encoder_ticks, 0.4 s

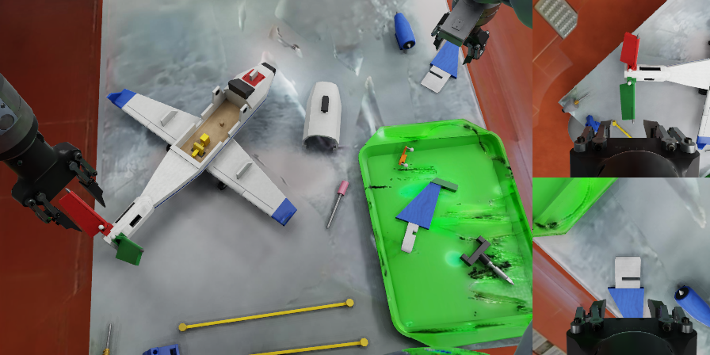R joints -129 -38 66 64 1 21 -53, 564 -560 75, 14 -23 -96, 86 52 0, 58. L joints -79 -58 115 -91 131 29 -77, 422 182 253, -24 -12 -96, 52 -86 -2, 44. Camera 113 41 900, 38 -16 -91, -38 -92 0
584,1616,2801,2774,2057,2289,1448,58,1145,1385,3358,1018,3544,2382,1167,44

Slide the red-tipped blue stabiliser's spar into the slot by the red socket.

571,1613,2802,2762,2052,2291,1466,58,1145,1385,3358,1018,3544,2382,1167,45
